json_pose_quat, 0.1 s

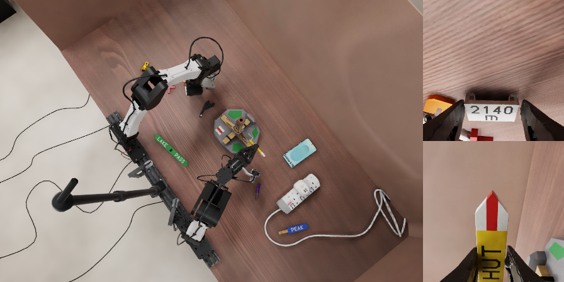R 420 -105 129, 99 11 0, 0 -1 -100, 22. L 362 287 17, -23 12 -97, -45 -89 0, 52. Camera 181 -132 1406, 8 12 -99, 81 -58 0
{"right": {"position": [0.420, -0.105, 0.129], "rotation": [0.524, -0.529, 0.470, -0.474], "gripper": 0.022}, "left": {"position": [0.362, 0.287, 0.017], "rotation": [0.031, -0.965, 0.228, 0.124], "gripper": 0.052}}

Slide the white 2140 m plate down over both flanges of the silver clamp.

{"right": {"gripper": 0.010}, "left": {"position": [0.361, 0.289, 0.014], "rotation": [0.030, -0.964, 0.230, 0.128]}}
